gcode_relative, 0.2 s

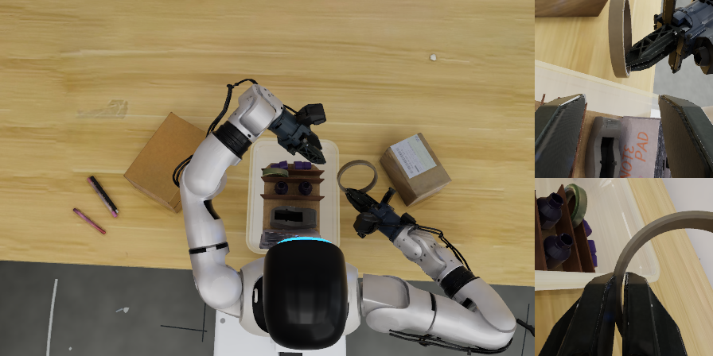R 226 -111 162, 67 69 -27, 60 -29 75, 4. L 279 -36 256, -28 -70 -65, -87 -11 49, 39. Camera -42 50 1091, 30 2 -95, 3 -100 -1

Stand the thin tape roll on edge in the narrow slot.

T1 G91 G1 X5.6 Y13.2 Z14.0 A-1.8 B-4.2 C2.3 S0.0
T2 G91 G1 X0.9 Y1.3 Z-1.7 A0.3 B-0.1 C0.1 S40.3
